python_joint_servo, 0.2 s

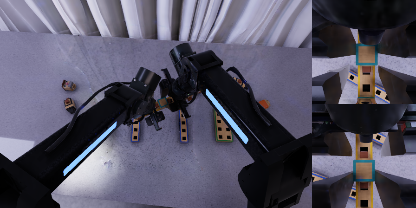R joints 22 126 110 -62 -17 88, 419 -21 151, 6 37 -93, 89 40 22, 31. L joints -29 114 85 -35 4 -141, 412 15 133, 35 -24 -90, -88 -40 -23, 53. Camera 150 -6 709, 42 3 -91, 2 -100 -2
right.servo_j([0.381, 2.200, 1.924, -1.091, -0.304, 1.528])
right.gripper.move(0.031)
left.servo_j([-0.511, 1.994, 1.483, -0.615, 0.063, -2.469])
left.gripper.move(0.053)

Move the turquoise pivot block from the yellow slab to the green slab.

right.servo_j([0.377, 2.197, 1.930, -1.091, -0.317, 1.523])
right.gripper.move(0.017)
left.servo_j([-0.512, 1.997, 1.480, -0.627, 0.047, -2.467])
left.gripper.move(0.054)
